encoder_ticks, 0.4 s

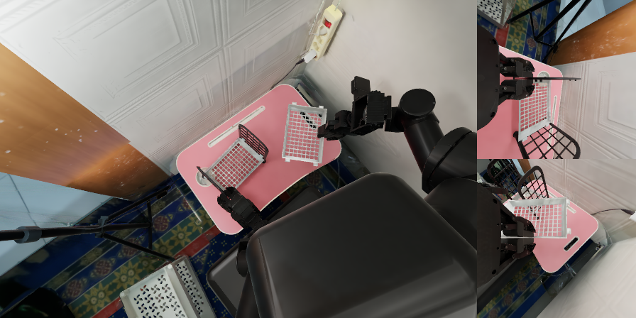R joints 22 -16 -33 -97 -99 69 -54, 218 -372 194, 20 19 -96, -73 -62 -28, 2. L joints 4 5 -55 -60 31 -16 47, 295 22 109, 76 8 -65, 10 -99 0, 5. Camera 173 48 1153, 18 -14 -97, -65 -76 -1
2294,1865,1670,947,919,2837,1438,2,2092,2107,1418,1361,2401,1863,2578,5

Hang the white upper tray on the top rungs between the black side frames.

2365,2000,1710,693,778,2653,1185,0,2092,2107,1418,1361,2401,1863,2578,0
